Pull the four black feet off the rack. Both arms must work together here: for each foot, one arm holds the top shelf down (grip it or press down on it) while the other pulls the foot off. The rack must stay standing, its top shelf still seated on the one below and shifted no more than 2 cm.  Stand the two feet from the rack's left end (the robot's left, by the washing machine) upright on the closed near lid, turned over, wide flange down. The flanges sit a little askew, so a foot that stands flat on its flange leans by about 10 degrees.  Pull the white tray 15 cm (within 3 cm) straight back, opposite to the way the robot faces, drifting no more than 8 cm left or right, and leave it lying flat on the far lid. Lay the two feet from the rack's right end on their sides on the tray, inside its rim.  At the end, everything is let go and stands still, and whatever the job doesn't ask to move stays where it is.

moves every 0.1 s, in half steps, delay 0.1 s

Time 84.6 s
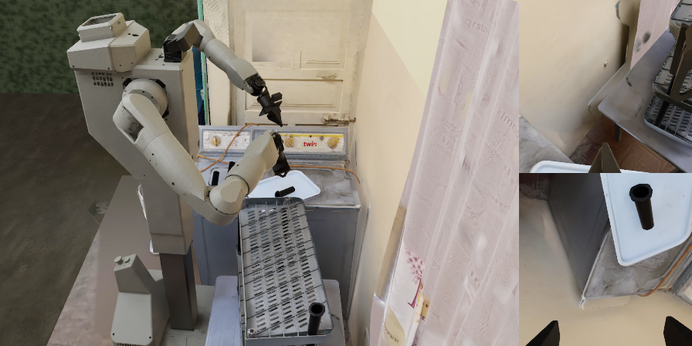C534 R526784673520589540473465590063e469740552 L527753713550553432418504443000e426692823

R505450437514520503500 L512502463
R511466447508516499500 L507500469
R507474447508516501500 L507502467498502500500
R502468445515518505500 L512502463
R502464443516518502500 L514502460
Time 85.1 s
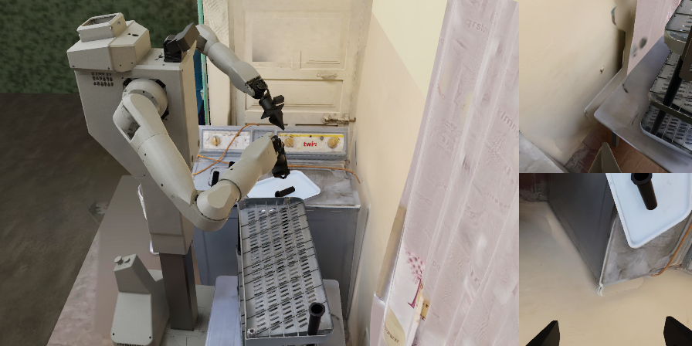C534 R526777661522586546488455589063e461736540 L530753706550553431418504443000e432697821

R510470427514524501500 L512500446498502500500
R507472429518526502500 L514502440498502500500
R500478446514520503500e448494461 L513502452
R506482441514522503500e444492462 L512504444498504500500
R504482441520526502500 L518506438498504498500
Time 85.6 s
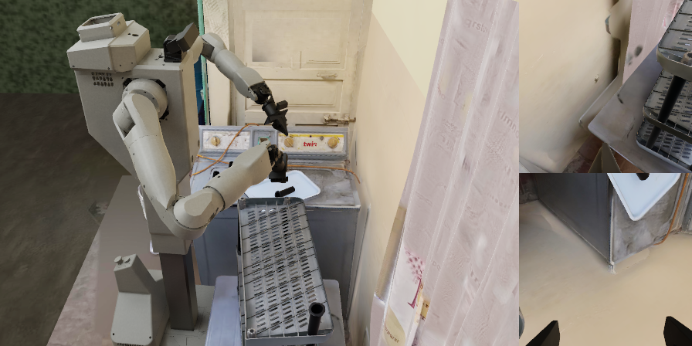C534 R527771645529579554507442581063e447733528 L533753693549552430417503444000e442706817

R499488454514518501500 L515504452e536548476
R504494445510518501500 L510504443498504500500e537554470
R507482451518522500500 L510514439498504502500
R508482457516520498500 L504526445
R505496447512520501500 L505514437498506500500
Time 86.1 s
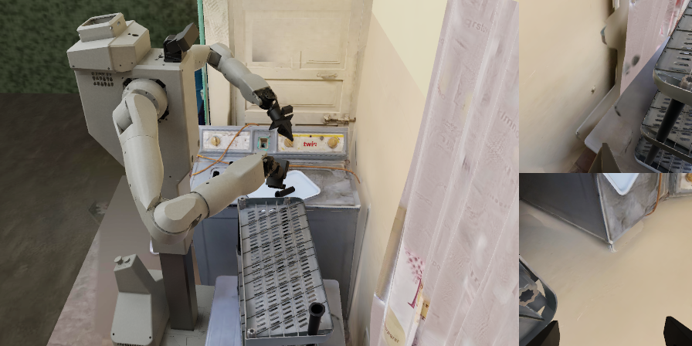C534 R528769634538571560522430568063e434730520 L537753680548549428416503446000e452717810

R507492453518522500500 L511510434500506498500
R504490459516518500500 L516510442500506500500
R505494451514520501500 L511508432498508500500
R507490453516522498500 L511510430500508498500
R505492455516520498500 L511512432500508498500e537550448
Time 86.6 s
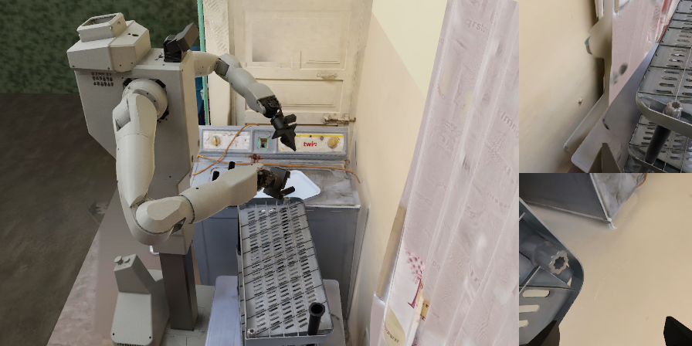C534 R528769623548562562534422552063e423726515 L540756665544548424413502451000e462727801

R503496453514518501500 L509512429498510500500e536552444
R507492453516520500500 L508516425498510502500
R509492453516522500500 L504526425500510502500
R507494451514520501500 L506520423498512500500
R507494451514520501500 L508512425498512498500
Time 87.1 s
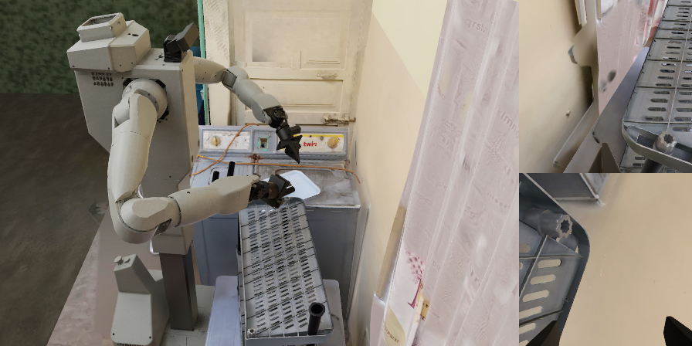C534 R529768612558553562543416532063e414720511 L542760648538548421409501458000e471737788

R509494449514520501500e467484491 L512512426498510498500
R506494463508512499500e477492494 L505508447500508500500
R502498466510512501500 L503512447500510500500
R502500462514516503500 L506516439500512498500e523526447
R507496449514520503500 L513522430500512498500e525530435
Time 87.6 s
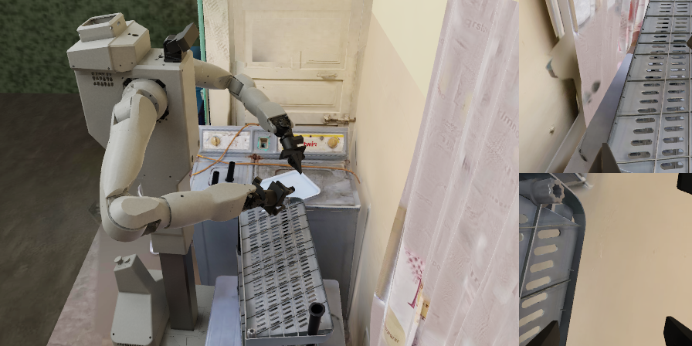C534 R529768603566547559548414516063e407717509 L544762633531546417406502466000e479741776

R508494461508514501500 L500514440498512500500
R508492461508514501500 L496520442498512500500
R510490457514516501500 L502522439500514500500
R509492447514518503500 L513522432500514498500
R508494457508514501500 L504508443498512498500
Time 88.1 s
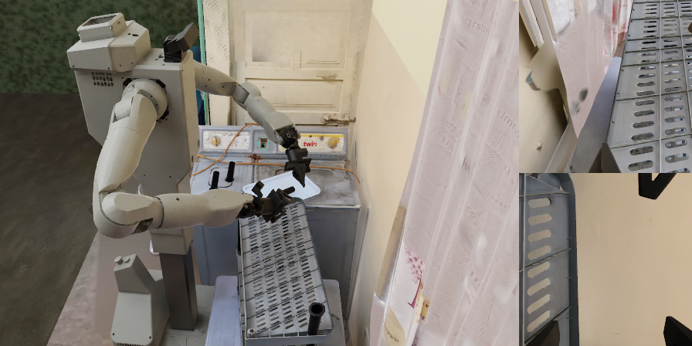C534 R530769592573543554552415498063e403712507 L545767618521546414403501476000e485746763

R506490461508512501500 L498510442500510498500
R508490457514516503500 L497518436500512500500
R508492445514518503500 L505526429502514500500e519516428
R508492457508512501500 L498514444500512498500e512514444
R506490459510512503500 L496512442500510498500
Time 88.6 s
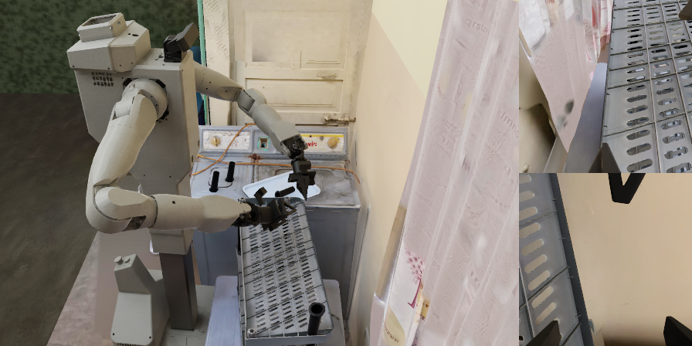C534 R530770580578540548554418481063e399706506 L546771603512545412401502487000e491747749

R507488455514514503500 L493518436500510500500
R508490445514516503500 L501528430502510500500
R507492455508512501500 L496512442500510500500
R506492457510512503500 L492510441500510500500
R507492451515514505500 L491514437502508500500
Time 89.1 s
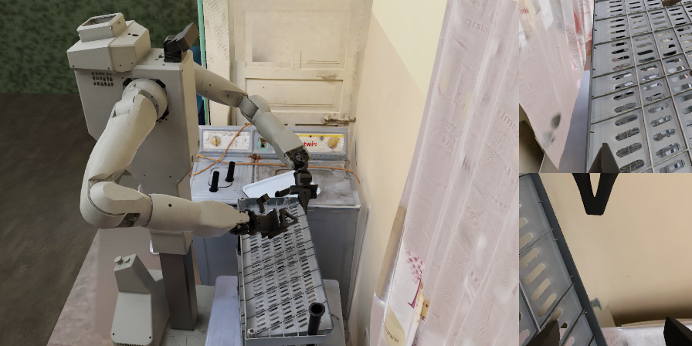C534 R531770569582539542554423465063e396702505 L544775588504544411400501496000e494748735

R508492441515516505500 L497524430504508500500e504508425
R509492451508512503500 L490514445502508500500e500510442
R505490455510510503500 L484512441
R507490449515514505500 L481516436502504502500
R505494437515516506500 L485526429506504501500
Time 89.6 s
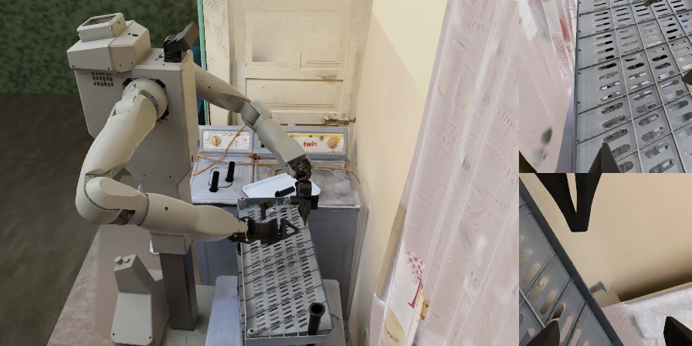C534 R531770557585538537553431450063e395697504 L543777574499545411400501501000e495749720

R507494453509510505500 L484520445504504500500
R505492455511510505500 L478510442504504500500
R507492447515512506500 L477510436506500501500
R505492437515514506500 L481518432508498501500
R507492447509510505500 L476514448
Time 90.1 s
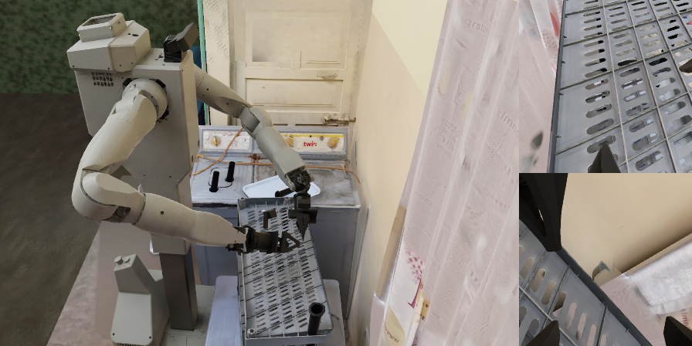C534 R531771543586540531550442435063e393694504 L540782560498549413400499502000e495749706

R507490451511510505500 L468512447506498499500
R506492445515512506500 L468514443510492501500
R507490433517514508500 L467518437512490501500
R507490449511510505500 L467510453506496501500e477510452
R509488451511508505500 L464510462504496502500e478514462
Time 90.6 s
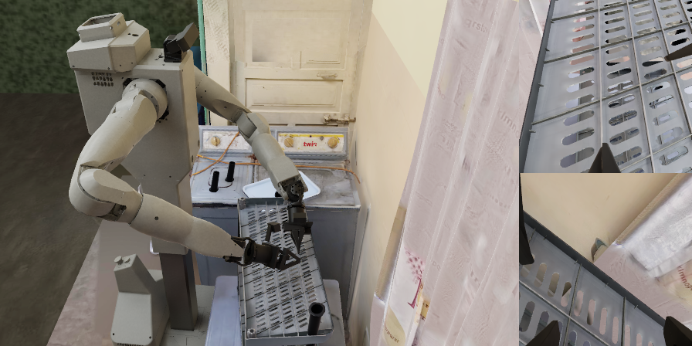C534 R531773527586544525546455423063e392691504 L534784546502555416400500497000e492749693

R510488445515510506500 L470516467506492503500
R511488429517514508500 L475522468510490503500
R511486447508510503500 L479514476506494501500
R509488451509508505500 L484518482
R510488445515508508500 L493530491
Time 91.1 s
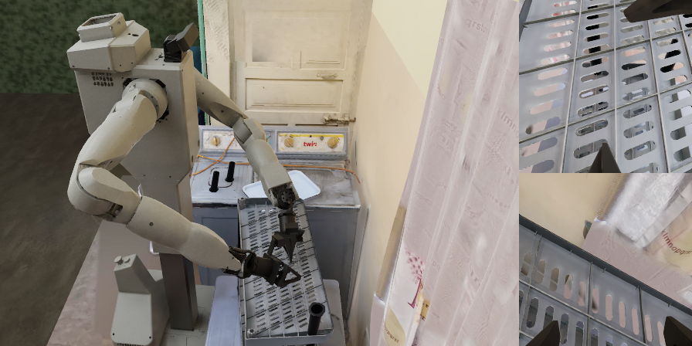C534 R530774514585548523541468415063e391690504 L528786539506558419400499492000e488751685

R510490427517512510500 L499542494
R514486444511510505500 L500536498
R512490457511508505500 L498526504
R511494453517508508500 L497520506
R514492438517510510500 L495520507
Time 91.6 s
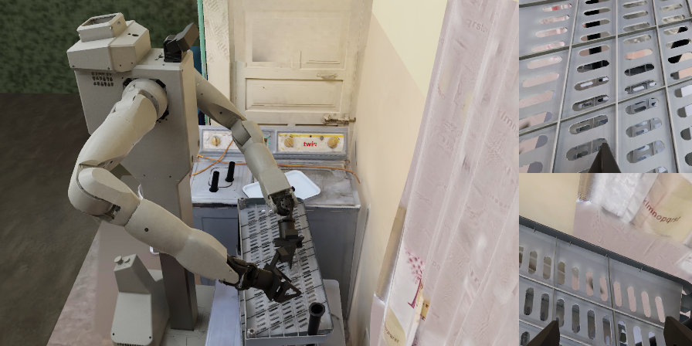C534 R529774499581554522536482408063e392690504 L528792538506559419400498491000e486752683

R514488446511508505500 L497518506
R514486462510506503500 L497518508
R511492473511504505500 L499516508e507496509
R513494474510504503500 L499516510e507496509
R514490476508504501500 L499516510
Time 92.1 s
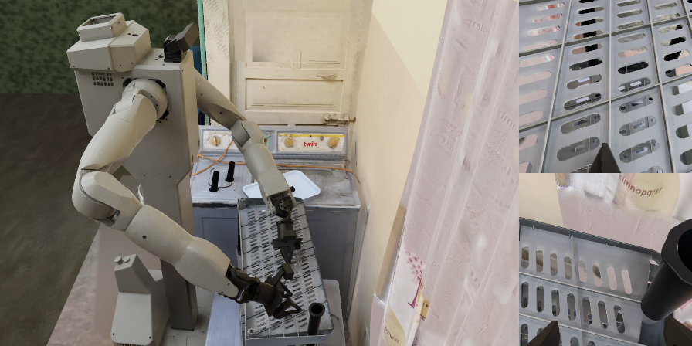C534 R529775486578558521530494405063e394694504 L527794538506557418400499492000e486752684

R514488482506502501500 L499516510
R513488489506502499500 L499516510
R515488492506502499500 L499518510
R512490495 L499520510
R513490493504500500500 L499520510
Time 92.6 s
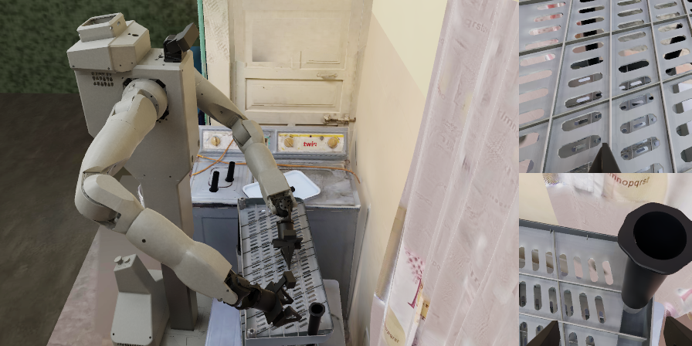C534 R529775480577560521527499404063e395696504 L527794538506557418400499492000e487752685

R513488493504500500500 L499520512
R514488497 L499522512
R515488505 L499522512
R513488509 L499520510
R513488509 L499520510
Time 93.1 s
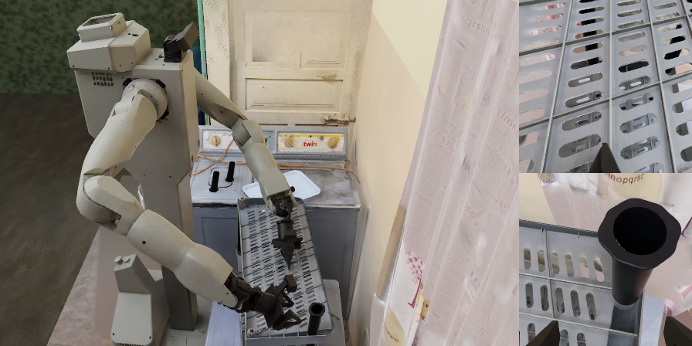C534 R529775478577561521526501403063e396697504 L527794539506556418400499492000e487752685

R513488509 L499520510
R513488509 L499520510
R511492507 L499518510
R504496504 L499518508
L499516508
L499516508
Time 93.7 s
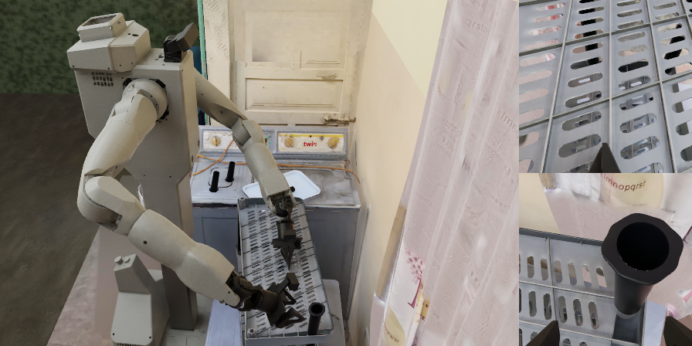C534 R531774479577559522527501404063e397698504 L527794539506556418400499492000e487752685

L499516508
L499516508
L499516508
L499516508
L499516508
L499516508
L501516508
R513512493 L499516508
R527524485500500502500 L499516508
R537532486500502502491 L499518510
R538534496500500502491 L501518510
R536528500500500500490 L499520510
R536522500 L499520510
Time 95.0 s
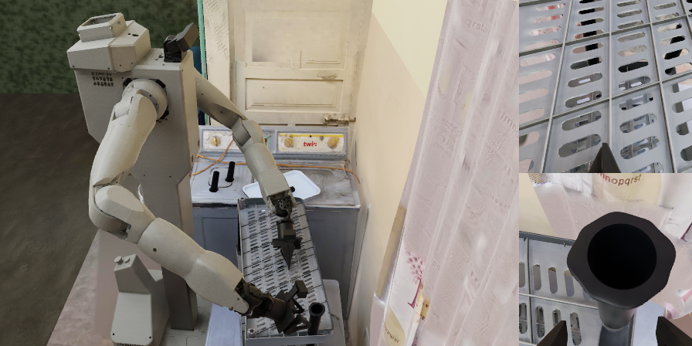C534 R537780476576561522527501404053e403707506 L527794539506556417400499492000e487752685

R530522503500500498495 L499520510
R525520505 L499522512
R519516506500500500495 L499522512
R512510503 L499522512
R508504499500500500494 L499524512506500501500e507496505
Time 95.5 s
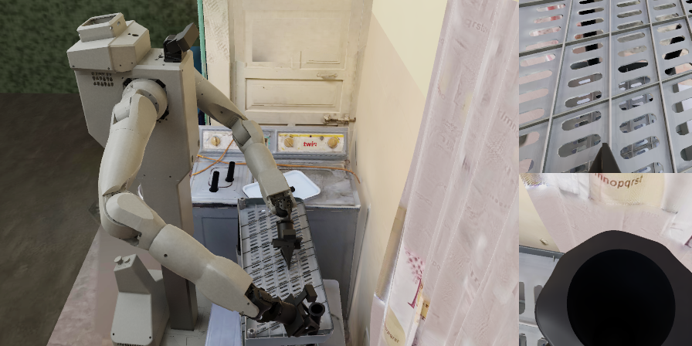C534 R543785477576561522527501404045e408714508 L527794539506556417400499492000e487752685

R504502498 L499524514506500501500e507496507
R502500498500500500489 L501524514506500501500
R500498500500500500491 L499524512506498503500
R500496498500502500484 L499524514506498503500
R500496498500500500488 L499524514506498503500
